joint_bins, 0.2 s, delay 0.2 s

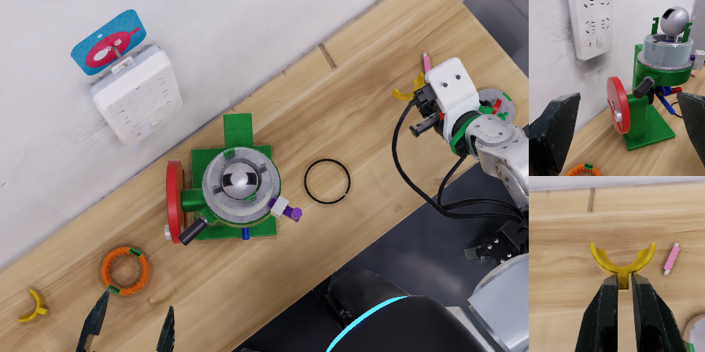R joints 5 -36 -20 -18 38 52 2, 245 -307 111, 72 -6 -69, -8 -100 1, 7. L joints 21 79 -13 -11 -64 -40 -32, 226 167 244, 62 -78 -5, -78 -62 0, 69. Camera 127 59 1050, 17 -12 -98, -60 -80 0

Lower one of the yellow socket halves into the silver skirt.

127 109 129 117 133 132 146 0 128 128 128 128 128 128 128 225
